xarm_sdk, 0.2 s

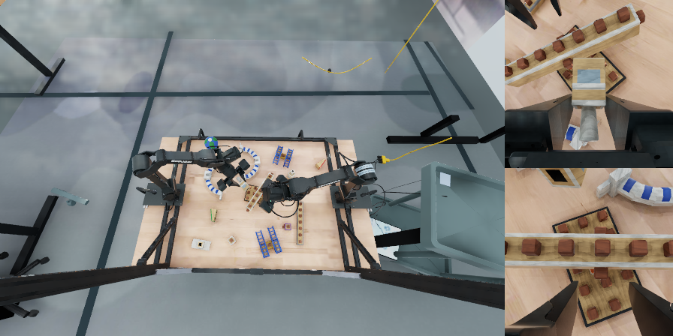R -10 -48 124, 27 42 -87, 84 -54 0, 37. L 40 80 130, -28 -56 -77, -61 73 -31, 31. Camera -290 22 1046, 41 1 -91, 2 -100 0
right.set_servo_cartesian([-9.8, -47.7, 124.1, -179.9, -30.0, 57.2])
right.set_gripper_position(392)
left.set_servo_cartesian([40.2, 80.4, 129.8, -158.2, -33.4, -152.8])
left.set_gripper_position(333)

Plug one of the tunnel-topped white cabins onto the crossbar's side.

right.set_servo_cartesian([-9.8, -47.6, 124.1, -179.9, -30.0, 57.2])
right.set_gripper_position(395)
left.set_servo_cartesian([44.6, 77.3, 117.0, -166.0, -37.2, -141.7])
left.set_gripper_position(0)
